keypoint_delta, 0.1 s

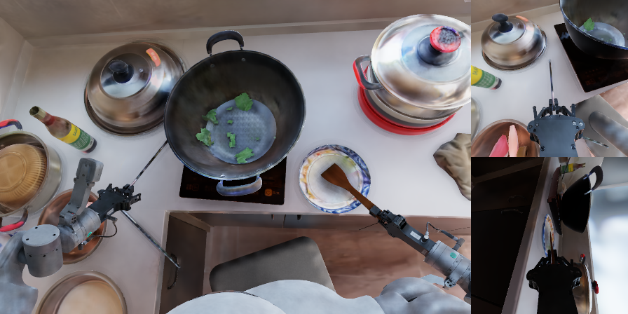R 245 808 113, -70 27 67, -16 -96 22, 7. L -374 758 175, 23 74 63, 95 -2 -32, 6. Camera 873, -12 94 31, 99 12 0

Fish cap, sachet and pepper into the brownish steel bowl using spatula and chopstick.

R501502501498494501500507498 L499507499492508491503508487
